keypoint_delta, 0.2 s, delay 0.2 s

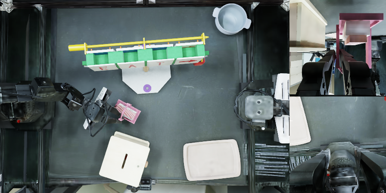R 286 554 -8, -23 97 0, 1 0 100, 37. L -99 747 -52, 80 43 -43, 47 1 88, 6. Camera 862, -1 100 4, 100 1 0

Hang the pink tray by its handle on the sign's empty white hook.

R500500500500500496500500505 L424506528500499501507500511
